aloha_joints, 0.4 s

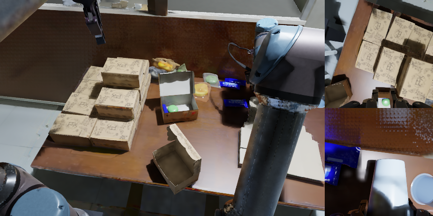R joints 81 -54 84 -124 -103 -193, 709 -336 61, 2 -23 -97, 8 -97 23, 60. L joints 68 -100 85 -78 -92 49, 435 261 423, 2 -6 -100, 94 33 0, 20. Camera -117 -10 764, 66 11 -74, 15 -99 -1
[1.190, -1.737, 1.490, -1.363, -1.612, 0.860, 0.23, 1.421, -0.940, 1.464, -2.160, -1.793, -3.373, 0.68]

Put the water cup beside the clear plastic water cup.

[1.190, -1.737, 1.490, -1.363, -1.612, 0.860, 0.23, 1.406, -0.925, 1.460, -2.171, -1.791, -3.380, 0.22]
